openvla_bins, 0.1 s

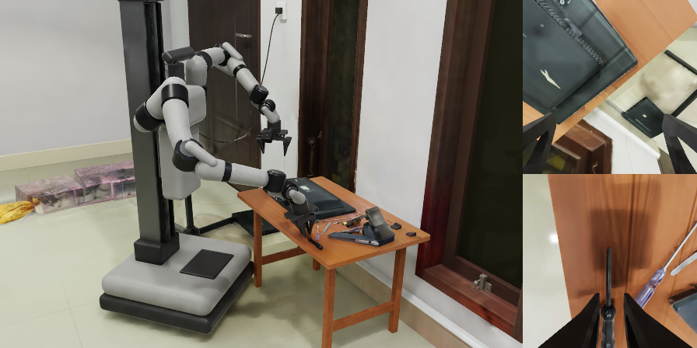R 153 199 1757, 24 86 46, 85 -42 33, 19. L 53 -90 2125, 1 93 37, -95 -11 30, 89. Camera 816, 0 -94 -34

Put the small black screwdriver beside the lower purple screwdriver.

122 116 120 128 128 128 56 128 128 128 128 128 128 252
